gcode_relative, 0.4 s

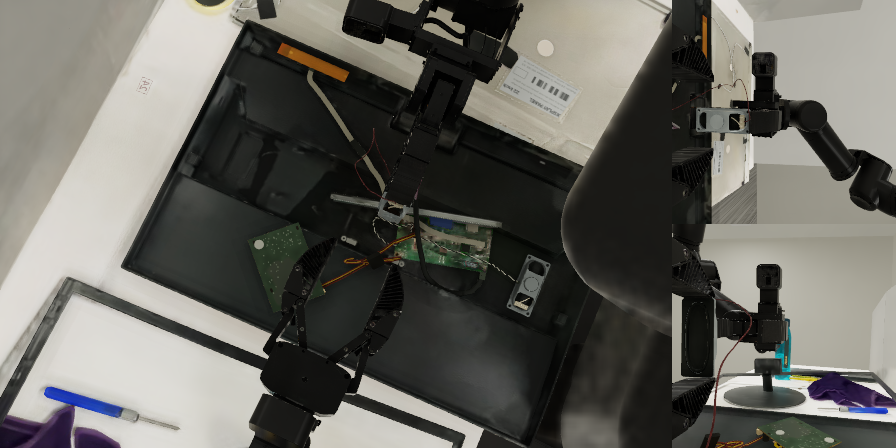R 197 -55 151, -5 100 3, 6 3 -100, 70. L 203 15 164, 0 -99 -11, -100 0 0, 59. Camera 178 127 980, 8 -16 -98, -91 -42 0

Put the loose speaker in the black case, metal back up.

T1 G91 G1 X5.4 Y9.9 Z3.8 A3.7 B1.9 C-1.8 S29.0
T2 G91 G1 X0.0 Y0.0 Z0.0 A0.0 B0.0 C0.0 S58.4
